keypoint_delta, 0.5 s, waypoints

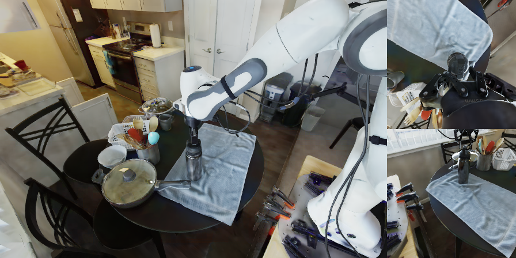R -8 552 583, 1 100 0, 10 0 -100, 59. Camera 824, -1 63 77, 100 2 0

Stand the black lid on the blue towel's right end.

R505502501497501505499501496
